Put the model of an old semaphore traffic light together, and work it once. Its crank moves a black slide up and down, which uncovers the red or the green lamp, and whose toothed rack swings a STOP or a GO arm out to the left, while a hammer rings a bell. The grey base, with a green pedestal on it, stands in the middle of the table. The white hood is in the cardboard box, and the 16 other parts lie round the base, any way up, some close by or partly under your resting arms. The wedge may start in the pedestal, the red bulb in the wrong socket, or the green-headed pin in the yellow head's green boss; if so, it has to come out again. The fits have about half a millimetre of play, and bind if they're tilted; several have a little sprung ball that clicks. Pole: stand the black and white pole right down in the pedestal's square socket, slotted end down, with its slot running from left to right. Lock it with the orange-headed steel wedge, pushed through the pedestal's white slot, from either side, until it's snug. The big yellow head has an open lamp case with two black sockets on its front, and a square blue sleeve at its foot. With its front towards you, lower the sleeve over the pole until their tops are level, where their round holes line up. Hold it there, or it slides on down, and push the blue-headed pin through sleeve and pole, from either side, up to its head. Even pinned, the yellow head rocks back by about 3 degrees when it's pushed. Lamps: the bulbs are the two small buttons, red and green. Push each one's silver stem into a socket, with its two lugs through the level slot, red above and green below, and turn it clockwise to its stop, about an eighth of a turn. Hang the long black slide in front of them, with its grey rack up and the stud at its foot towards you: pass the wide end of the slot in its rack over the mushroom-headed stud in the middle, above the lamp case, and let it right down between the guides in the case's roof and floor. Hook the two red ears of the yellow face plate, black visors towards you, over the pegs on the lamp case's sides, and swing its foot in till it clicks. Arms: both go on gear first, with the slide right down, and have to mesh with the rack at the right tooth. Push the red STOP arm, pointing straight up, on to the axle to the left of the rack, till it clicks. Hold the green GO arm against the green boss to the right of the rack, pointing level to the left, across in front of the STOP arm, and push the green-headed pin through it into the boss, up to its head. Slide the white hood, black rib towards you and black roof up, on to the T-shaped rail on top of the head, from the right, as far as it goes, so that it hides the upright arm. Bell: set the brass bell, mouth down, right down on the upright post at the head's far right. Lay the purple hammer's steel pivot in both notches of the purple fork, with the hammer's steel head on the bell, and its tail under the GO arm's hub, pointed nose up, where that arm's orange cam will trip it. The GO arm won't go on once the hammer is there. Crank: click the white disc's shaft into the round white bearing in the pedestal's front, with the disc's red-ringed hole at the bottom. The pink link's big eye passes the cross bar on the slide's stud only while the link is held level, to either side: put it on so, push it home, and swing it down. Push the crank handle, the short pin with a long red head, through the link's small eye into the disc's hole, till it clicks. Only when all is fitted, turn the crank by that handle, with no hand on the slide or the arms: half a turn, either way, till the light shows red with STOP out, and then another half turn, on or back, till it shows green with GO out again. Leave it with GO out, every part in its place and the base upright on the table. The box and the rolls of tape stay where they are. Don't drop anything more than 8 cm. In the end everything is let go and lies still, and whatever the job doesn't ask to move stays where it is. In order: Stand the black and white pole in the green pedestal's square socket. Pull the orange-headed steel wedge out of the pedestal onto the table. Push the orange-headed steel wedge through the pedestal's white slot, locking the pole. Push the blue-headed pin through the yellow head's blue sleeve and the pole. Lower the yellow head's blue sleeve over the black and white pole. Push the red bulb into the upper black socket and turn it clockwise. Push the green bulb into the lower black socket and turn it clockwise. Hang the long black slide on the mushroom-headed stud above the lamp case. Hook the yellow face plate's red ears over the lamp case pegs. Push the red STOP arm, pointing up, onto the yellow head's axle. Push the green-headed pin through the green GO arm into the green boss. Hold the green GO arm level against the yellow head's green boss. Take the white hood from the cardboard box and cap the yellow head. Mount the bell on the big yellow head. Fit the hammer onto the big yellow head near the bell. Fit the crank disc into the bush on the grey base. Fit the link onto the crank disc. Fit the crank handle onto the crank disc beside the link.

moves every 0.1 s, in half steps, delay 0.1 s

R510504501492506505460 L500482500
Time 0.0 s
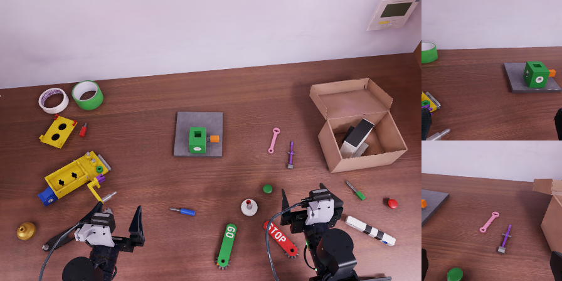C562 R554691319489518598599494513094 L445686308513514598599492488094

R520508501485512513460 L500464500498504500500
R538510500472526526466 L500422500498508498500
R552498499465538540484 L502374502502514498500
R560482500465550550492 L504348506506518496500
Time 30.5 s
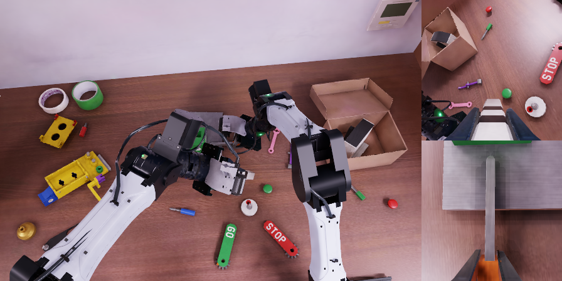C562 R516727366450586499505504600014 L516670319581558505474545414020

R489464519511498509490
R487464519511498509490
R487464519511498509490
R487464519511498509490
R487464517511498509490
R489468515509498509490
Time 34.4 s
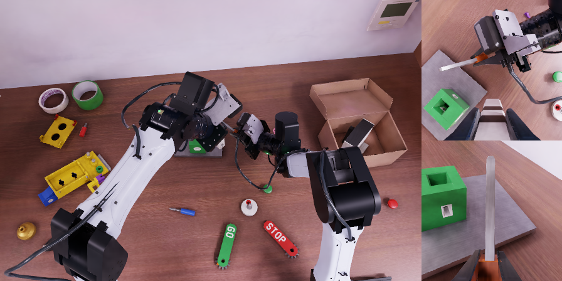C562 R513711372421530554553487584014 L504677355538584538572499430020

R501478478484508533490 L424538588488398507490
R503490482485506521490 L423538579492400505490
R505500484485504513490 L423538577496402506490
R507506486488504507490 L432548560498418506490
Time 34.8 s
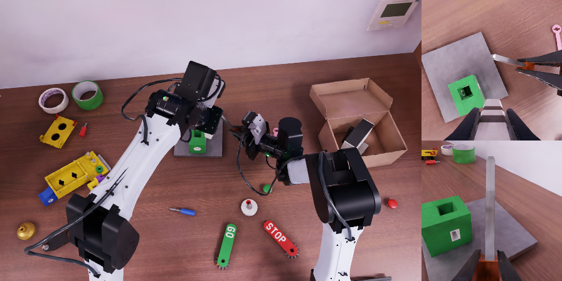C562 R513707370419522555556496583014 L496680365518587546595497469020

R507504490492504504490 L443556549502434506490
R507504490496504502490 L456554533502456506490
R506502492 L466558524500472508490
R506500494 L469560512495482510490
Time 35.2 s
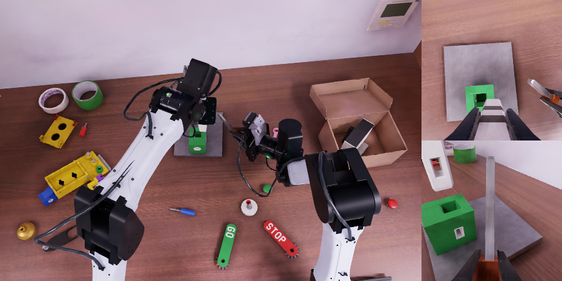C562 R513708369419522555556500583014 L492683370508586551600495491020

R506496500 L473552510495486512490
R504494502 L475546509495488512490
R502492502 L477542509495490512490
R502494502 L477542509495492510490
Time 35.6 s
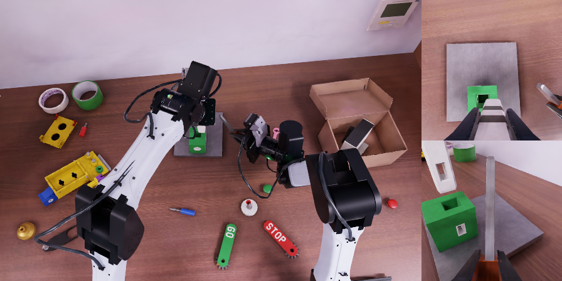C562 R513708369420522555557500583014 L491684370507586551600496494020

L479542509495492510490
L482538507495494510490
L486524503498496508490
L492508502
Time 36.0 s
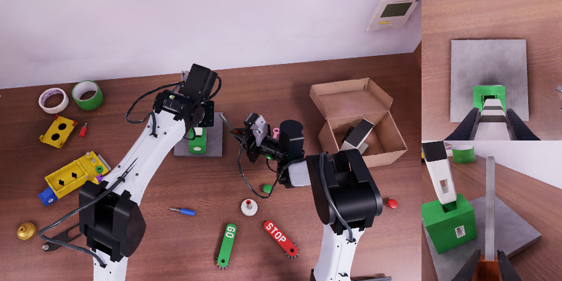C562 R514708369420522556557500582014 L489689371502587549600500497020

L498498502
L500496502
hold
hold
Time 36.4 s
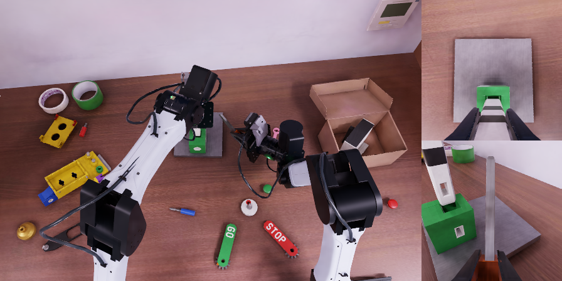C562 R514708369420522556557500582014 L489690371501587549600501497020

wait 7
L502500502498500500490
L502502504
L502506506
L502510504
L502510502
L502512502
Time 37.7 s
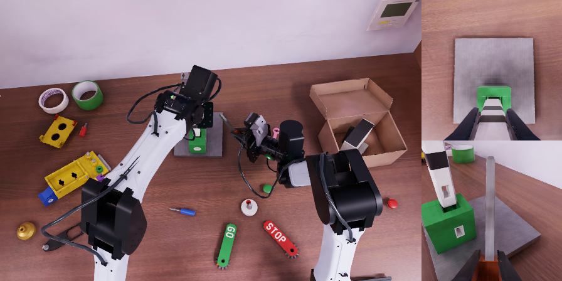C562 R514708369420522556557500582014 L489690372500587549600501497020

L502520500
L500528496
L498526494
L498524494
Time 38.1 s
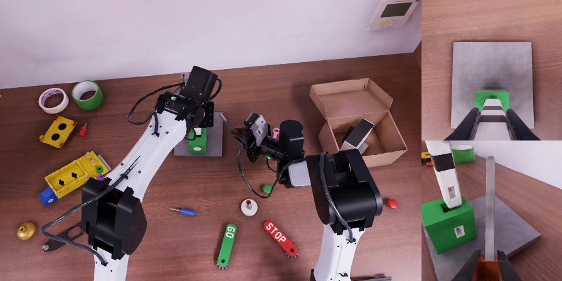C562 R514708369420522556557500582014 L489692373501587550600500497020

L498526494
L498526492
L497526490494500502490
L497526488492500504490
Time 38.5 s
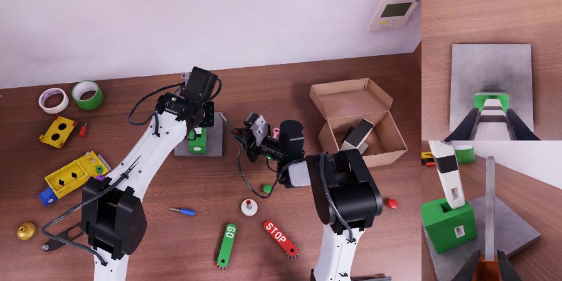C562 R514708369420522556557500582014 L489692373501586551600500498020

L497526488492500504490
L497526488492500504490
L497526488492500504490
L497524490492500504490
L497524490492500502490
L497522490494500502490
L497520490494500502490
L496514492494500502490
L498510492
L498502494
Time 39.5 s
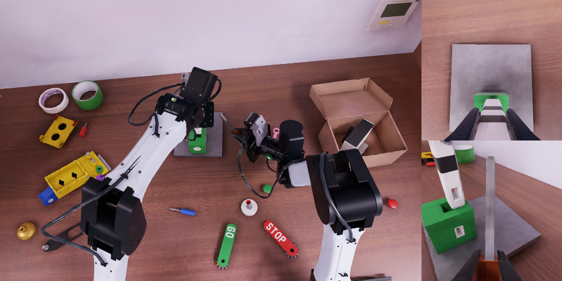C562 R514708369420522556557500582014 L489692373501586551600500498020

L498496496496500502490
L500490500500500500490
L502486504
L502484504
L502482504
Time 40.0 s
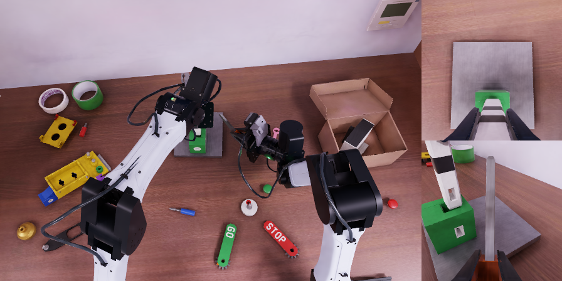C562 R514708369420522556557500582014 L489692372501587550600501498020

L504480508
L505476510506500496490
L505476510506500496490
L503476510506500498490
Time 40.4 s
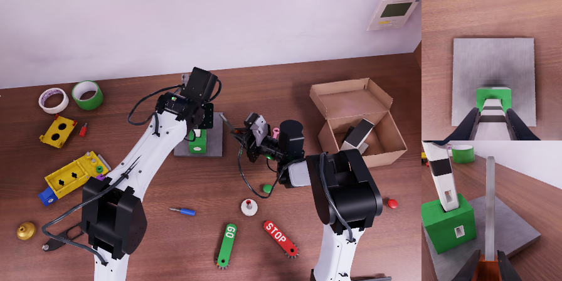C562 R514708369420522556557500582014 L489692372500587549600501497020

L503476510506500498490
L503476510506500496490
L504478508
L504482504502500498490
L506486498
L506492492496502502490
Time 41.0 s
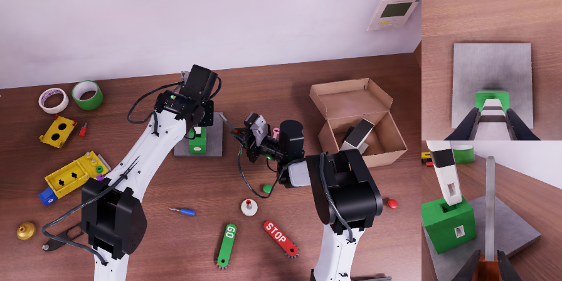C562 R514708369420522556557500582014 L489689373501586551600500498020

L505500488494502504490
L507500490
L506504492
L506506492
